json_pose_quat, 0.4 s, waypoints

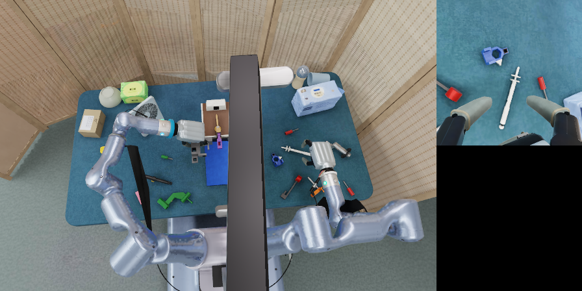R 331 -351 187, 36 33 -87, 93 -5 36, 39, tips 3 69 132, 5 130 140, -7 87 84, -25 86 81, -44 91 80. L 392 87 202, -12 -2 -99, -2 -100 2, 35, tips -1 66 136, 1 123 144, 11 83 87, 29 84 82, 48 90 80. Camera -38 22 1253, 37 -2 -93, -8 -100 -1
{"right": {"position": [0.331, -0.351, 0.187], "rotation": [0.012, 0.679, 0.690, 0.250], "gripper": 0.039, "thumb": [0.003, 0.069, 0.132], "index": [0.005, 0.130, 0.140], "middle": [-0.007, 0.087, 0.084], "ring": [-0.025, 0.086, 0.081], "little": [-0.044, 0.091, 0.080]}, "left": {"position": [0.392, 0.087, 0.202], "rotation": [0.012, 0.998, -0.010, -0.058], "gripper": 0.035, "thumb": [-0.001, 0.066, 0.136], "index": [0.001, 0.123, 0.144], "middle": [0.011, 0.083, 0.087], "ring": [0.029, 0.084, 0.082], "little": [0.048, 0.090, 0.080]}}

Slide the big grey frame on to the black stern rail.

{"right": {"position": [0.331, -0.351, 0.186], "rotation": [0.013, 0.679, 0.690, 0.251], "gripper": 0.044, "thumb": [0.003, 0.070, 0.132], "index": [0.005, 0.129, 0.139]}, "left": {"position": [0.391, 0.076, 0.203], "gripper": 0.000, "thumb": [-0.001, 0.065, 0.136], "index": [0.001, 0.124, 0.144]}}
